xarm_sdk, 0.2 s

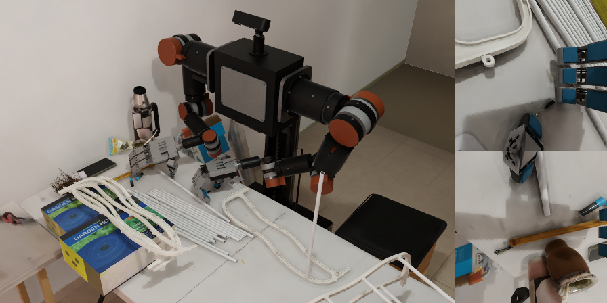R 255 -341 31, -43 -34 -84, -42 90 -15, 139, tips -101 -35 149, -163 -199 128, -134 -217 126, -104 -235 124. L 200 -76 17, 8 11 -99, 99 -11 7, 42, tips -102 63 137, -101 118 137, -74 134 135, -45 145 129. Camera 1417 1106 1380, -62 -55 -56, -67 75 0
right.set_servo_cartesian([255.1, -340.6, 30.8, -170.0, -31.8, -160.4])
right.set_gripper_position(835)
right.move_thumb(-100.8, -34.9, 149.2)
right.move_index(-162.8, -199.1, 128.1)
right.move_middle(-133.7, -217.5, 125.9)
right.move_ring(-104.1, -235.1, 124.0)
left.set_servo_cartesian([199.7, -75.6, 16.8, 175.9, -7.0, 84.5])
left.set_gripper_position(248)
left.move_thumb(-102.0, 63.3, 136.9)
left.move_index(-100.9, 118.2, 136.7)
left.move_middle(-74.3, 134.0, 134.9)
left.move_ring(-45.3, 145.0, 128.9)

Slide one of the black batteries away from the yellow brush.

right.set_servo_cartesian([259.8, -337.8, 36.7, -172.7, -33.7, -162.0])
right.set_gripper_position(850)
right.move_thumb(-101.0, -35.2, 149.1)
right.move_index(-162.1, -198.3, 128.7)
right.move_ring(-103.6, -234.2, 124.5)
left.set_servo_cartesian([199.7, -75.6, 16.8, 175.8, -7.0, 84.5])
left.set_gripper_position(257)
left.move_thumb(-101.8, 63.3, 136.9)
left.move_index(-101.2, 118.6, 136.9)
left.move_middle(-74.1, 133.6, 134.7)
left.move_ring(-45.4, 145.2, 128.9)
